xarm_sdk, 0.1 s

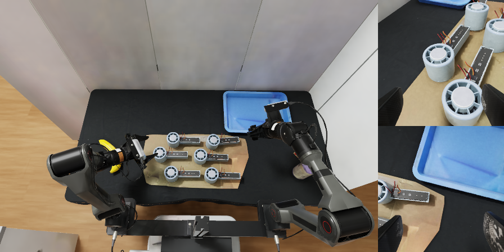R 295 -244 219, 48 15 -87, 27 -96 -1, 79. L 257 200 111, 48 -74 -47, -86 -51 -8, 80. Camera -110 30 1013, 46 1 -89, 2 -100 0
right.set_servo_cartesian([295.2, -243.6, 219.0, -179.2, -30.1, 15.2])
right.set_gripper_position(676)
left.set_servo_cartesian([257.1, 200.5, 111.1, -170.0, -61.2, -68.3])
left.set_gripper_position(678)

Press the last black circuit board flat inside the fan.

right.set_servo_cartesian([291.9, -269.6, 244.5, -179.1, -35.1, 8.7])
right.set_gripper_position(682)
left.set_servo_cartesian([265.7, 215.1, 116.2, -167.4, -59.6, -61.8])
left.set_gripper_position(683)
